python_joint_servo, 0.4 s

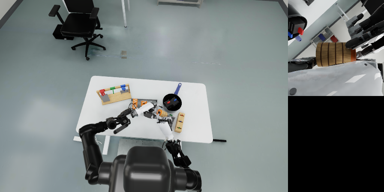R joints -12 -7 68 119 134 -20 -17, 371 -119 245, 95 15 -28, 7 76 64, 66, tips -52 94 196, -53 191 182, -63 128 153, -84 130 144, -104 131 134. L joints -61 23 -16 -92 54 13 -6, 382 -94 246, -35 -94 0, 89 -33 31, 65, tips 39 110 194, 40 195 189, 56 130 159, 76 134 150, 96 137 141. Camera 67 10 1147, 43 2 -90, 7 -100 2
right.servo_j([-0.214, -0.124, 1.184, 2.070, 2.331, -0.350, -0.299])
right.gripper.move(0.066)
right.move_thumb(-0.052, 0.094, 0.196)
right.move_index(-0.053, 0.191, 0.182)
right.move_middle(-0.063, 0.128, 0.153)
right.move_ring(-0.084, 0.130, 0.144)
right.move_little(-0.104, 0.131, 0.134)
left.servo_j([-1.066, 0.408, -0.279, -1.610, 0.946, 0.228, -0.098])
left.gripper.move(0.065)
left.move_thumb(0.039, 0.110, 0.194)
left.move_index(0.040, 0.195, 0.189)
left.move_middle(0.056, 0.130, 0.159)
left.move_ring(0.076, 0.134, 0.150)
left.move_little(0.096, 0.137, 0.141)

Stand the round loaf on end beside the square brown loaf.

right.servo_j([-0.213, -0.124, 1.184, 2.069, 2.331, -0.349, -0.301])
right.gripper.move(0.021)
right.move_thumb(-0.052, 0.093, 0.196)
left.servo_j([-1.064, 0.395, -0.276, -1.609, 0.954, 0.242, -0.096])
left.gripper.move(0.024)
left.move_thumb(0.039, 0.118, 0.193)
left.move_index(0.042, 0.188, 0.193)
